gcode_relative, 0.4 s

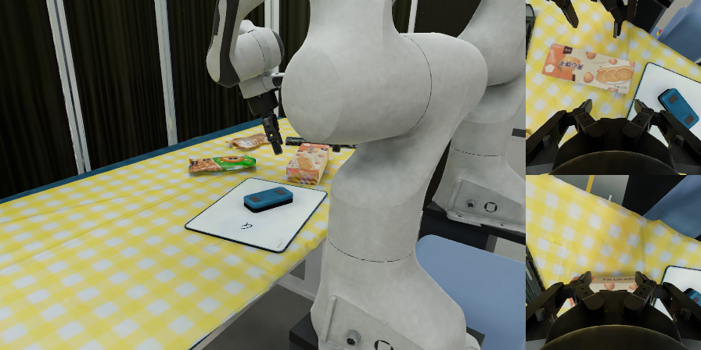R 348 -252 80, 0 1 -100, -42 91 1, 85. L 454 -119 82, -29 -18 -94, -62 79 4, 85. Camera -184 667 412, 61 -69 -38, -75 -66 0

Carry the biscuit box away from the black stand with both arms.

T1 G91 G1 X0.2 Y0.3 Z2.9 A0.0 B-0.1 C0.2 S85.0
T2 G91 G1 X20.3 Y-33.5 Z-0.5 A-3.3 B2.4 C-7.3 S84.7
